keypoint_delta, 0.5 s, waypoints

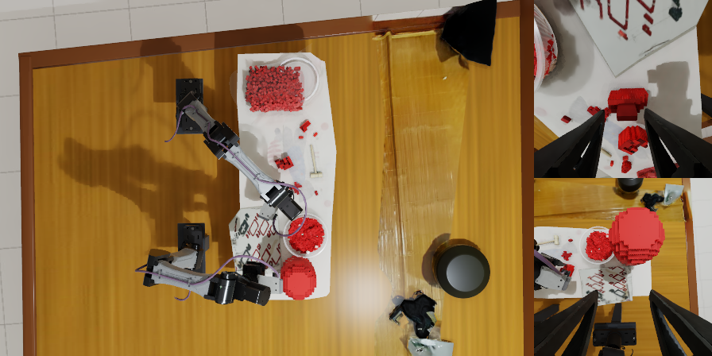R -66 1704 -324, 46 89 0, 0 0 -100, 64. L -33 1925 -65, -2 100 -4, -92 0 39, 50. Camera 1996, -4 100 0, 100 4 0

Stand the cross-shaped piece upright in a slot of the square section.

R500500500500500496500500505 L496445537498498482497500504
